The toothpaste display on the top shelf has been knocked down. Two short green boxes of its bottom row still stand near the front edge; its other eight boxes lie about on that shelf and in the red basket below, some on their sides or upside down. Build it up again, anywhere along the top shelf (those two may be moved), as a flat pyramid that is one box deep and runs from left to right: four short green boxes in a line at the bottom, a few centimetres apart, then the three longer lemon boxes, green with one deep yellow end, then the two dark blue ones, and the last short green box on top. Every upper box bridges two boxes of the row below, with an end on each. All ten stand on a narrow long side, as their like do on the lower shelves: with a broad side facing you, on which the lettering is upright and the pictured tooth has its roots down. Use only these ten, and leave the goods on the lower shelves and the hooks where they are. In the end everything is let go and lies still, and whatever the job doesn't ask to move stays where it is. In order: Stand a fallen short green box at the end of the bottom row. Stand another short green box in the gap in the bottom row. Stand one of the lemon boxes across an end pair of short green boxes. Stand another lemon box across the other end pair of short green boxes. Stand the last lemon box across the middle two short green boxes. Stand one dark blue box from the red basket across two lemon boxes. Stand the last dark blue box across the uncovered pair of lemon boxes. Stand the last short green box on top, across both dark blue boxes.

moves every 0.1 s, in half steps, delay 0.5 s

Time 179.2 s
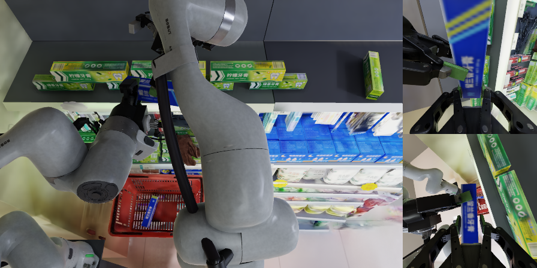C559 R470638367453587484525531592036e517624272 L458641371504529596500596471048e356633244

R499504496 L503496500
R499504496 L503496500
R499504496 L503496500
R499504496 L503496500
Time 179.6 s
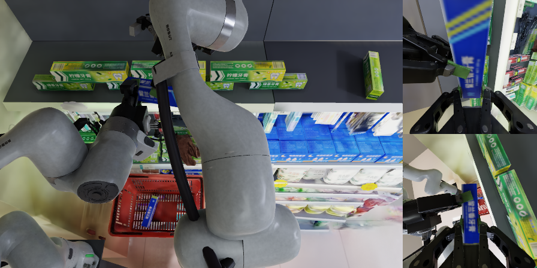C559 R471639366452587486527530592035e518624269 L458642371504529596499596471048e356633244

R499504496 L503494500500500500525
R499504496 L503494500500500500525
R499504496 L503494500500500500525
R500502497 L501496502501500502520
R503498503 L501506502500500503508
R506496508 L500510500
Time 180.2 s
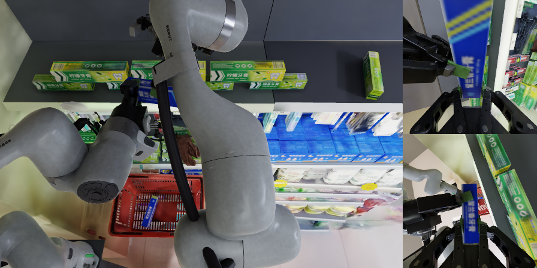C559 R471639366452587486526530592035e518624269 L458642371504529596500596471048e356633244

R505496506 L500510500
R505494506 L497508500
R504494507 L496508501
R504494507 L494508500
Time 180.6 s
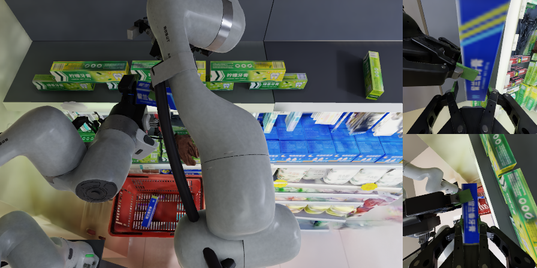C559 R470640365453587483525531592035e518624269 L458640371504529596501596471073e356633244

R504494507 L494506500
R504494507 L494506500
R504494507 L494504500
R502494506 L493504498
